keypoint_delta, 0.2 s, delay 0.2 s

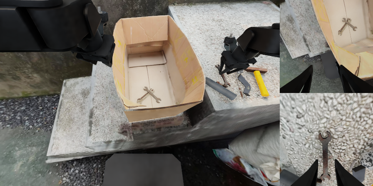R 366 417 349, -1 100 1, 100 0 7, 31. L -121 298 290, 3 98 19, 98 1 -21, 49. Base. Camera 437, 0 86 50, 100 0 0

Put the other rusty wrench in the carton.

R501509500496499498505499499 L500500500504500499496500501 B500500500
